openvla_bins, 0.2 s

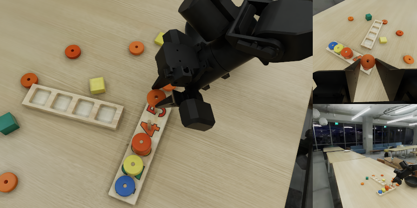R 6 -15 528, -68 42 60, -16 -88 44, 33. Camera 549, -1 -45 -89

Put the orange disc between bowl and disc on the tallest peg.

128 129 130 128 128 128 79
